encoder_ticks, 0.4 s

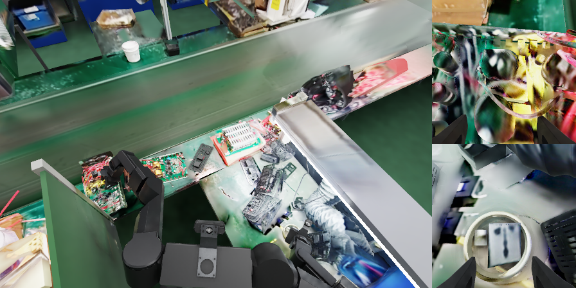R joints 51 62 -8 -143 -70 -66 25, 188 -415 90, 53 -26 -81, -45 -89 -1, 47. L joints 59 -11 62 38 -14 79 -14, 406 586 51, -37 58 -73, 83 56 2, 58. Camera -86 -9 1227, 56 0 -83, 5 -100 3
2633,2756,1954,424,1255,1296,2328,47,2723,1917,2757,2482,1893,2941,1889,58

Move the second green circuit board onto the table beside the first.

2633,2756,1954,424,1255,1296,2328,47,2764,1960,2776,2539,1661,2948,1709,58
